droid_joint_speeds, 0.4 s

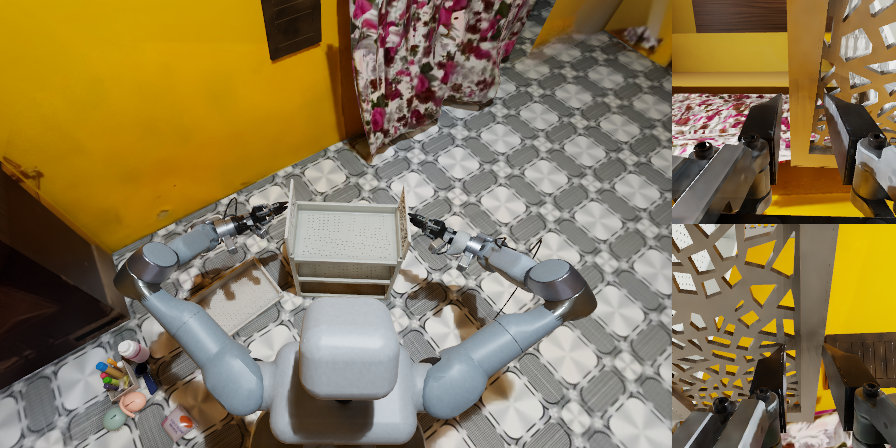R joints 60 37 -144 87 -15 31 65, 557 -240 546, 54 84 -2, 1 2 100, 24. L joints -51 -42 134 -78 13 -35 -66, 599 191 549, 47 -89 1, 0 -1 -100, 24. Camera -104 22 1591, 52 -1 -86, 1 -100 1

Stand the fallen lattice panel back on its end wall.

[-0.01, 0.00, 0.00, 0.00, 0.00, 0.00, 0.01, 0.76, 0.00, 0.00, 0.00, 0.00, 0.00, 0.00, 0.00, 0.76]
